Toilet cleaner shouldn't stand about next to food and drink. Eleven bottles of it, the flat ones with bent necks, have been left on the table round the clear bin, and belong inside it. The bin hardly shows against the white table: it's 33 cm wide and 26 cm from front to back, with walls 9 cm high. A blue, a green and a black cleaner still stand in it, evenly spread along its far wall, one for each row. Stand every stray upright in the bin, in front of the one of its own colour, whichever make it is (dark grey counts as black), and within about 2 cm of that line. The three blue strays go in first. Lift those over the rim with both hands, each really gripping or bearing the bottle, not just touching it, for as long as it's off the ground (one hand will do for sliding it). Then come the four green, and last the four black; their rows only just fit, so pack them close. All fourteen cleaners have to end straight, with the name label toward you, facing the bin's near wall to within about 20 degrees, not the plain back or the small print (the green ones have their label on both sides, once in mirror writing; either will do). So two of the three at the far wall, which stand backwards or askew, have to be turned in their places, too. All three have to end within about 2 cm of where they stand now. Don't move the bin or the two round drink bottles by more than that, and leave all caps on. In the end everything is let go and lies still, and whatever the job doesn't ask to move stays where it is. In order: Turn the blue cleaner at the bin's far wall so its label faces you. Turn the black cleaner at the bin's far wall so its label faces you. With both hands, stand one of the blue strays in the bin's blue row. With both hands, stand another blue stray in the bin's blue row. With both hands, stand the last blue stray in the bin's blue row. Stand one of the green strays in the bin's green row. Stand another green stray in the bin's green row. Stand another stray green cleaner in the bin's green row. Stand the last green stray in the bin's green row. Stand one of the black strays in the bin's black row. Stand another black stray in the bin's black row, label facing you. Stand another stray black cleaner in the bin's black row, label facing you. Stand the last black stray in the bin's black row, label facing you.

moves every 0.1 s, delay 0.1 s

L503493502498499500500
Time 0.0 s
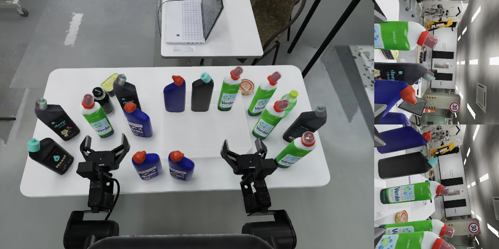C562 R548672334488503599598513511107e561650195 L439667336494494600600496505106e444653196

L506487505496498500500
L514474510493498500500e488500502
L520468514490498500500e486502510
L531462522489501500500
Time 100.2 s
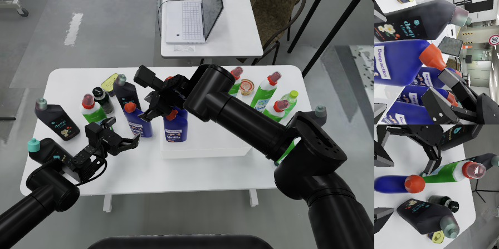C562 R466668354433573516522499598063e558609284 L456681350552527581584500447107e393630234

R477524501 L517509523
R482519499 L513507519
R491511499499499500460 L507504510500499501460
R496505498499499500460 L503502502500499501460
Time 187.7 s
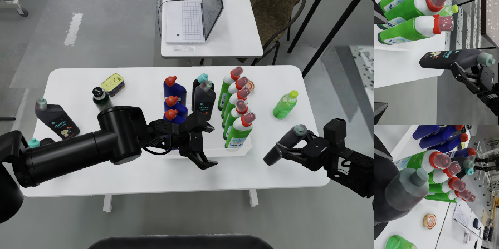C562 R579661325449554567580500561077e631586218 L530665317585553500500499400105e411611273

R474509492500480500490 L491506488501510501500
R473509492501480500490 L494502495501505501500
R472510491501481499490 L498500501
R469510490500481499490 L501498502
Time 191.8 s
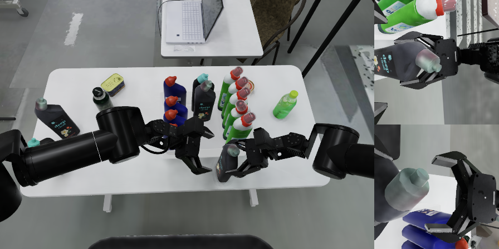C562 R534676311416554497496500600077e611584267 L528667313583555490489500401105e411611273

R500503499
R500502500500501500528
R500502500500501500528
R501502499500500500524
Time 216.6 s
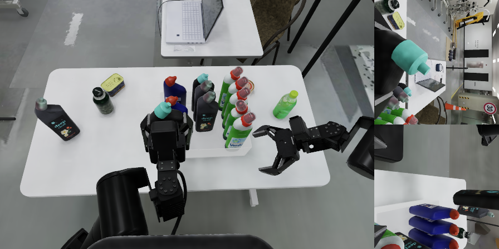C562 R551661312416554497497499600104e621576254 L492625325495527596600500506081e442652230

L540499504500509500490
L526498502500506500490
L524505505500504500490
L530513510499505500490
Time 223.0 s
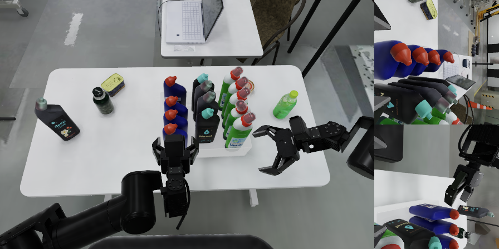C562 R551661312416554497497499600104e621576254 L495662326497545589600500503095e418643243

L461497505499495500509e483501480
L472499502499496500500
L473500505500496500500
L468501507500496500500
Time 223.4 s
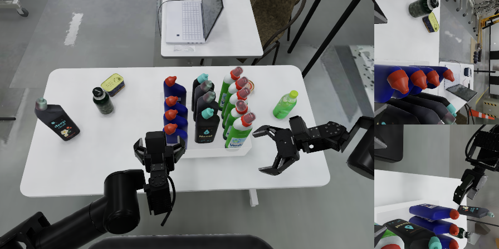C562 R551661312416554497497499600104e621576254 L482662327492547588600500509105e412643237

L461500510500495500500
L474499507500497500500e492500487
L474499507500497500500e494502486
L469501507500496499500
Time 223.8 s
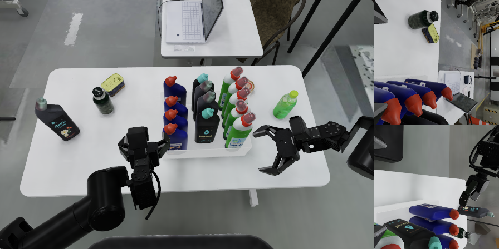C562 R551661312416554497497499600104e621576254 L471663330488547587599500513105e406641234

L461501510500495500500
L473500507500496500500
L473500507500496501500
L468501508500496500500
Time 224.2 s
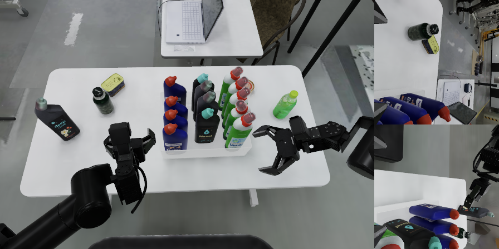C562 R551661312416554497497499600104e621576254 L459663333484548586598500518105e402639230

L460501511501495500500e489495489
L472501507500496501500e495499490
L472502506500496501500
L467501508500495500500
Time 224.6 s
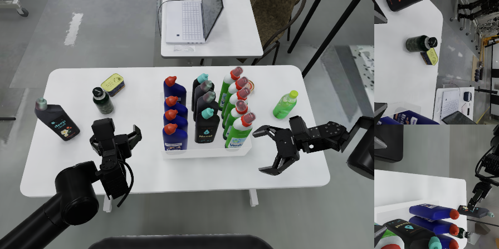C562 R551661312416554497497499600104e621576254 L447664336480548585597500523105e398637227

L460502509500494501500
L473500506501496500500
L473501505501496500500
L467502506501496500500
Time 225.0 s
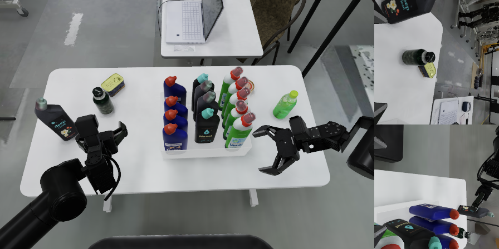C562 R551661312416554497497499600104e621576254 L435665338475548584596499529105e394634225

L460502507501495501500
L472501504501496501500
L473501504501496501500
L467501505501495501500
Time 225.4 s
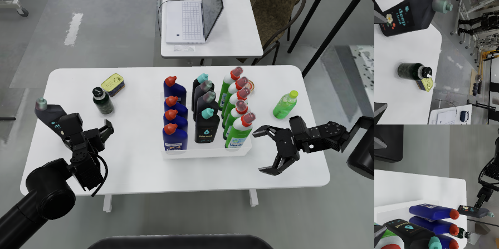C562 R551661312416554497497499600104e621576254 L423667340470547583594500534105e391631223

L460501506501494501500e496497493
L473501504501496501500e499500494
L472502502501495501500
L470502503502495500500
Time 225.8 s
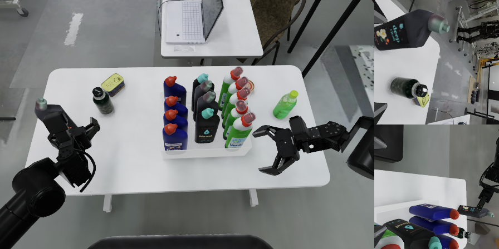C562 R551661312416554497497499600104e621576254 L411668341465546582592500540105e389630221

L468501503502495501500
L474501502501496501500
L483499502
L486499502501498501500
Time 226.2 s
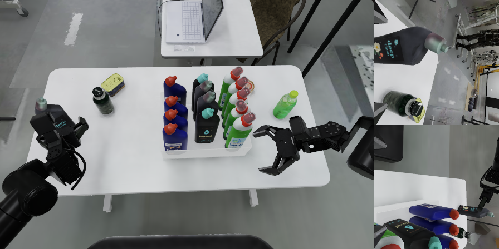C562 R551661312416554497497499600104e621576254 L401669342460545580590500545105e388629220

L487499502
L487499501501498501500
L488498501
L490499501501498500500
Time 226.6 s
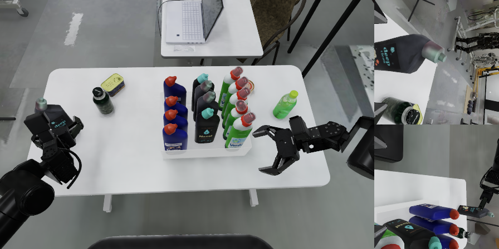C562 R551661312416554497497499600104e621576254 L396669342458544580589500546105e387628220

L490499501
L491499501501498500500
L491499501
L494498501
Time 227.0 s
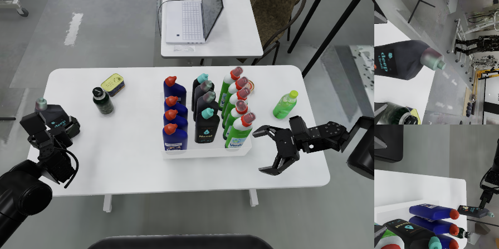C562 R551661312416554497497499600104e621576254 L393670342457543579588500548105e387628219

L497498501
L498498501
L498498501
L498498501
L498497501
L499498501
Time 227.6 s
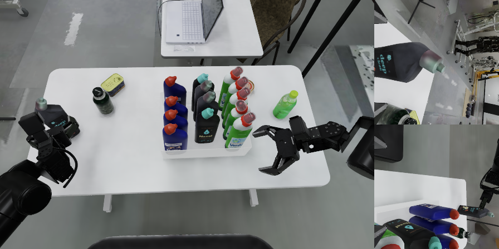C562 R551661312416554497497499600104e621576254 L392670342456543579587500548105e387628219

hold
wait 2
L495504510
L490510520501501501500
L487514525
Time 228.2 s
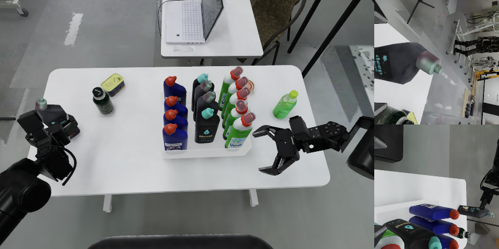C562 R551661312416554497497499600104e621576254 L390670345456542580588500548105e388629221

L486516527
L489512524
L492509520
L497505511499501500460
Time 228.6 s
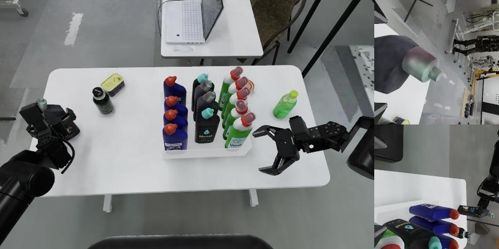C562 R551661312416554497497499600104e621576254 L385676355456542580588500548105e392631227

L500502503499501500460
L501501500500500500460
L501501499500500500460
L501502499500500500460
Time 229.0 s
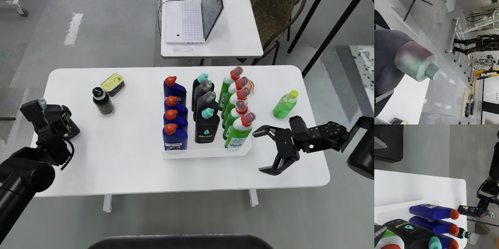C562 R551661312416554497497499600104e621576254 L384676357457542580588500547077e393632230

L501502499500500500460
L501502499499500500460
L501495500
L500488500
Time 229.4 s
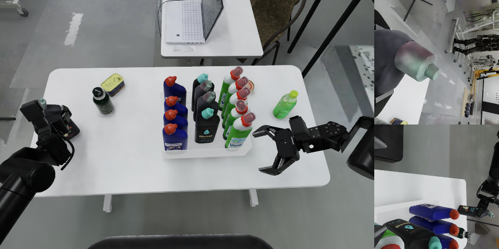C562 R551661312416554497497499600104e621576254 L384676356457542580588500548077e392631229

L500475501
L498462502
L497451504503500500490
L497448504503500500490
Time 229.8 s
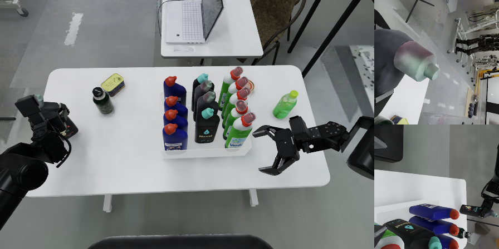C562 R551661312416554497497499600104e621576254 L385669355457545579588501547077e389628229

L498452504503500501490
L498456505503500501490e494492502
L499472504e498497501
L499483504503500500490
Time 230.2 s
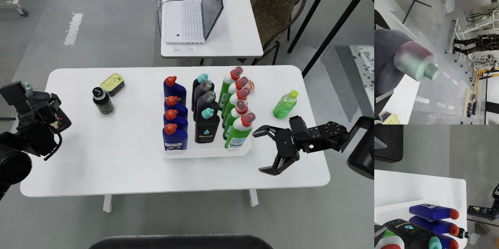C562 R551661312416554497497499600104e621576254 L385655355457544579588501547077e386624229

L499491503
L499492503
L499492503
L499492503
L499492502
L500494501
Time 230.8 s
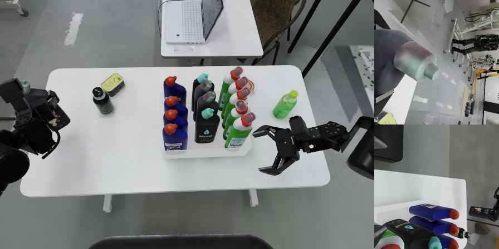C562 R551661312416554497497499600104e621576254 L385653356457543579588500547077e386624229

L499497501
hold
hold
hold
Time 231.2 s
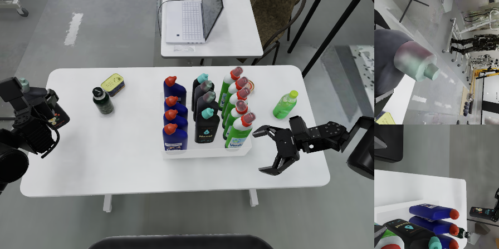C562 R551661312416554497497499600104e621576254 L385652356457543580588500547077e385624229

hold
L509500497500501500490
L518499494500503500490
L530500490500505500490
L535502487499506500490
L534503488499506500490
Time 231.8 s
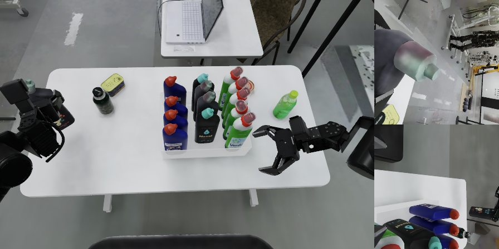C562 R551661312416554497497499600104e621576254 L392650354461542582590500543077e385624228

L534503488499506500490
L536503487499506500490
L539503487499507499490
L525503491499505500490
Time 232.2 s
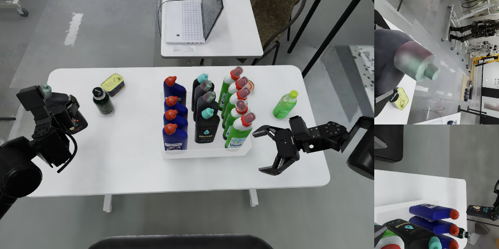C562 R551661312416554497497499600104e621576254 L406650350467542585593500536077e386625226

L524503491499504500490
L530502488499505500490
L540502486499507499490
L526503490500504500490e507508497
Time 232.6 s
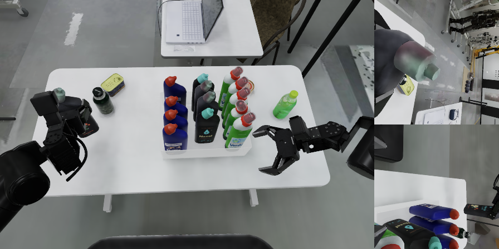C562 R551661312416554497497499600104e621576254 L416650347473542587595500530077e387626226

L525503491500504500490e507509497
L531503488499505500490
L539501486499507500490
L526501491499505500490
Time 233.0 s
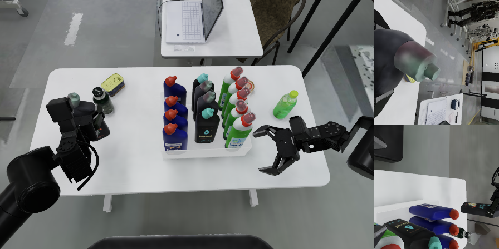C562 R551661312416554497497499600104e621576254 L427650343478542588597500524077e389629225

L525500492500504499490
L531499489500505500490
L541500485499507499490
L526499491499504499490
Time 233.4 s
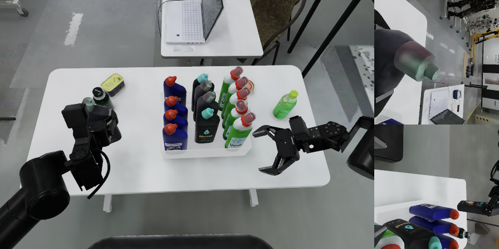C562 R551661312416554497497499600104e621576254 L438650339484542589598500517077e391631226

L525499491500504500490
L531498488500504500490
L540499484499506499490
L526499490500504499490
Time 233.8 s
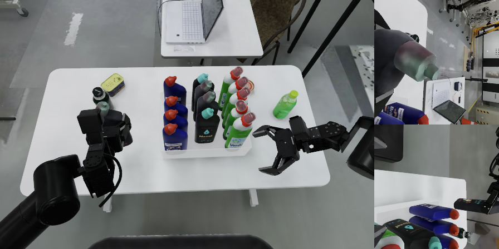C562 R551661312416554497497499600104e621576254 L449649336489542590599500512077e395634227

L525498490500504500490e513511501
L531497487500504500490
L540496484499505499490
L525498490499503500490
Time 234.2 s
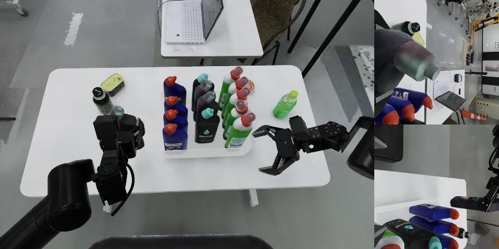C562 R551661312416554497497499600104e621576254 L460648332493542590600501507077e400638228

L526496490500503499490
L531496486500503500490
L529497487500504499490
L519497491500503499490e516510496
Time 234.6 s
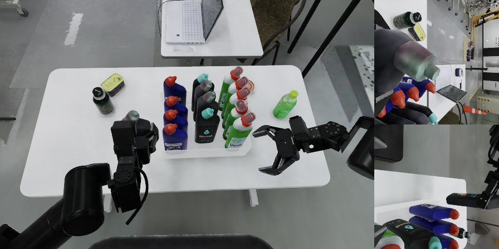C562 R551661312416554497497499600104e621576254 L470646328496542591600500504077e406642230

L516498493e517511495
L527497489499503499490
L533496488499503500490
L540495490500504499490
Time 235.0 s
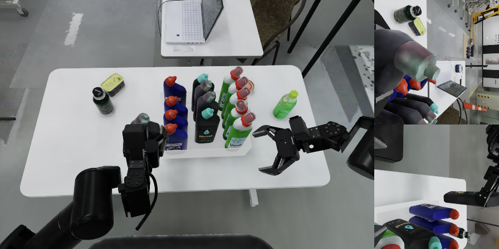C562 R551661312416554497497499600104e621576254 L478645325498542591600501502077e413645231

L541495494500504499490e538513503
L541497495499504500490e540512502
L541498498499504499490
L540499502500504499490
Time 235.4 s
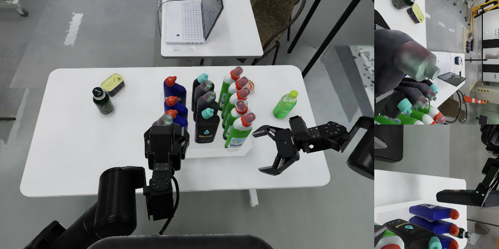C562 R551661312416554497497499600104e621576254 L493643324502542591600500498077e426649234

L540498504500504500490
L527498502499503500490
L526498504500503500490
L531500509500503500490
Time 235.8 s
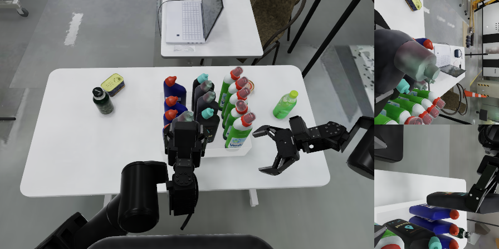C562 R551661312416554497497499600104e621576254 L504643327505542591600500494077e436649239

L538499509500504499490
L533498509500504499490
L530499509500503500490
L525500509
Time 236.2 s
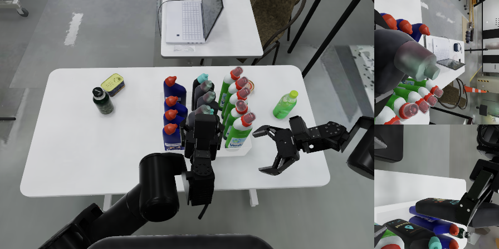C562 R551661312416554497497499600104e621576254 L517643332508542590600500491077e444647245

L523500508500503500490
L518505512e503491517
L515508516e500489519
L509513513
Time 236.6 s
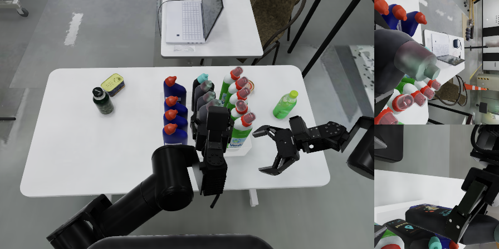C562 R551661312416554497497499600104e621576254 L523644337510542590599500489077e447645249

L505515508
L503524503
L503530499e490499501
L504536495e489500501
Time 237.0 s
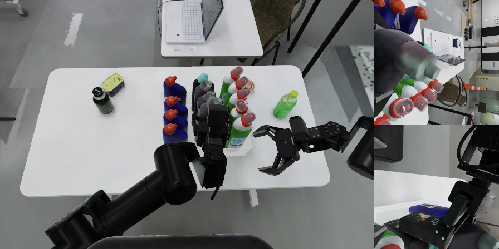C562 R551661312416554497497499600104e621576254 L524651342510541590599499489077e446644251

L503536496
L503532497
L503530496
L504524495
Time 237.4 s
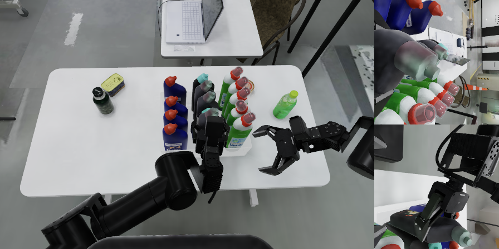C562 R551661312416554497497499600104e621576254 L523664342510541591599500489077e443644250

L504519496e496498504
L504516496e496496506
L503512498
L503508497
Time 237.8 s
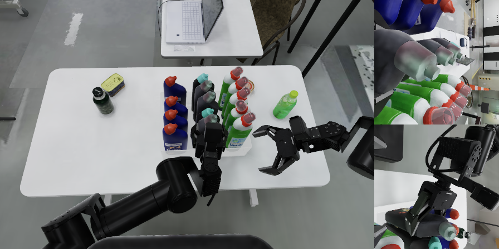C562 R551661312416554497497499600104e621576254 L523671341510542590599500489077e442644251

L504508497
L504508496
L504509496e498497505
L505509496e498496506
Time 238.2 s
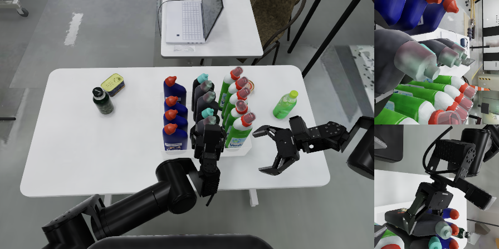C562 R551661312416554497497499600104e621576254 L523674341510542590599500489077e442644251

L504506498
L503503497
L504502497
L504501497499501500514
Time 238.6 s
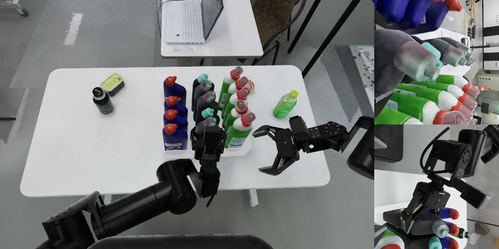C562 R551661312416554497497499600104e621576254 L523676341510542590599500489077e442643252

L504501497499501500513
L504502496499501500511
L502504496
L501504497
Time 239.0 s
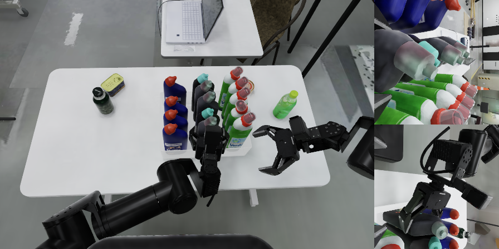C562 R551661312416554497497499600104e621576254 L524675341510542590599500489089e442643252

L501503497
L501502498
hold
hold
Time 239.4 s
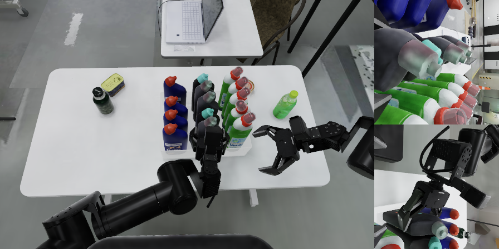C562 R551661312416554497497499600104e621576254 L524676341511542590599500488089e442643252

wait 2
L498494488
L496489476
L496489474
L496491478
L492492481
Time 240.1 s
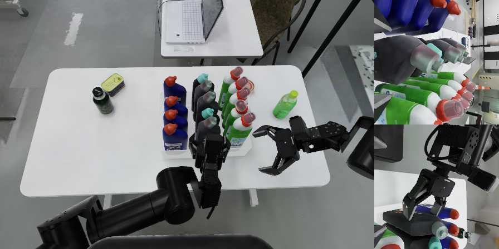C562 R551661312416554497497499600104e621576254 L524672333511542590599500488089e438645249

L487493481
L480493481
L479493482
L480495485
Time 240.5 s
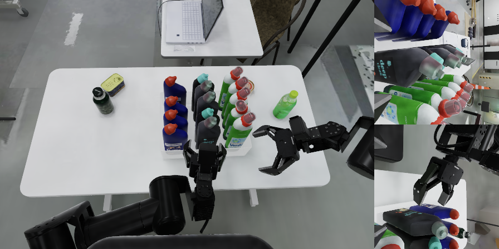C562 R551661312416554497497499600104e621576254 L518669325511542590599500488089e432645246

L484496487
L487497490
L490497492e491503487
L491498494e494504486
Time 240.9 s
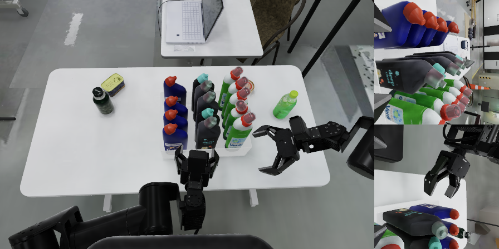C562 R551661312416554497497499600104e621576254 L513667320511542590599500488089e425645243

L492498495
L492498497
L492497497
L491497497
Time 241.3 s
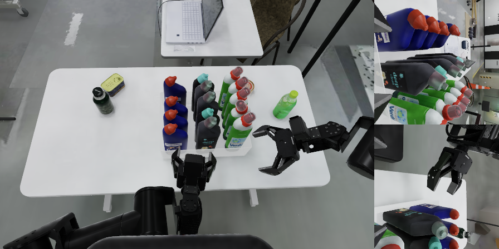C562 R551661312416554497497499600104e621576254 L510666317511543590599500488089e423646240

L493498498e497504488
L495499500e500504489
L498500500
L499499501
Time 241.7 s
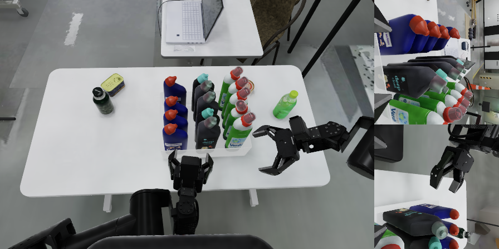C562 R551661312416554497497499600104e621576254 L508666316511543590599500488089e422647237

L499498502
L499498502
hold
hold
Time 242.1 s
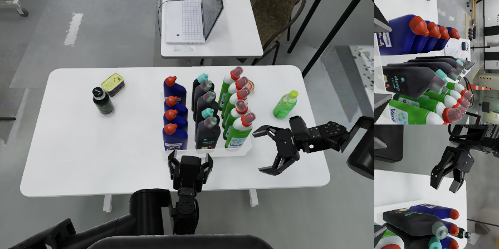C562 R551661312416554497497499600104e621576254 L508666316511543590599500488089e422647237

hold
hold
hold
hold
